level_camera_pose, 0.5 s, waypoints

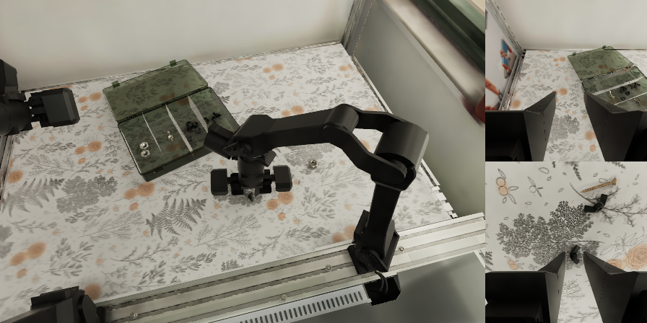R 17 698 345, 0 100 0, 100 0 6, 22. L -392 434 392, -16 67 73, 98 1 21, 35. Camera 716, 0 84 54, 100 0 0
R504674336500600500600500506022 L402609348484567573598501521035

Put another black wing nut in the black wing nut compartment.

R504676336500600500600500506000
